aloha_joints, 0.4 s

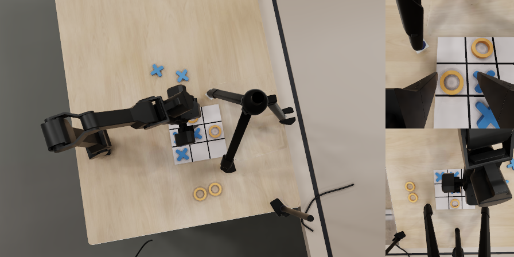R joints 12 80 33 -9 6 8, 316 48 47, 57 2 -82, 3 -100 0, 56. Camera 280 -189 1382, 2 15 -99, 99 -15 0
[0.204, 1.395, 0.582, -0.165, 0.100, 0.145, 0.65]

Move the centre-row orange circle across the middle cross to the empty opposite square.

[0.239, 1.363, 0.549, -0.166, 0.117, 0.178, 0.67]
